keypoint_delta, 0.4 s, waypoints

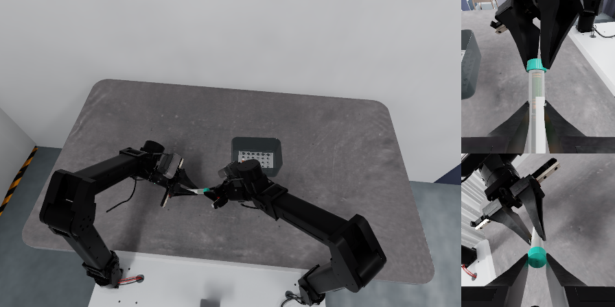R -48 805 366, -83 52 21, 50 50 71, 20. L -97 828 381, 88 42 -22, -25 1 -97, 16. Camera 942, 2 84 54, 100 -3 0

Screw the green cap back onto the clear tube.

R499500501508503526490496472 L500500500505498515497499484
